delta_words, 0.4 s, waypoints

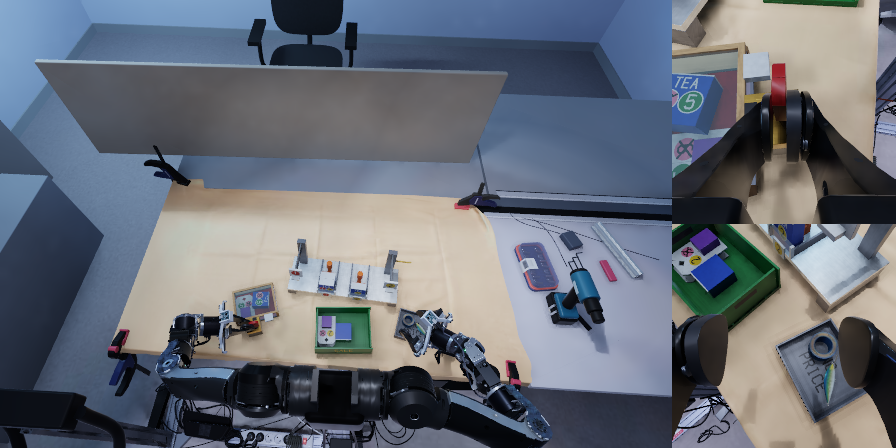R 235 1089 376, -60 52 60, 71 0 70, 75. L -260 1190 402, 91 38 16, 16 1 -99, 7. Camera 1255, 1 83 55, 100 -1 0

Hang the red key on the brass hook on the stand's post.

R left 134 up 6 away 9 tipnear 4 ccw 13 tipleft 11 open 1 L right 8 up 42 near 1 tipaway 2 ccw 3 tipleft 1 close 7
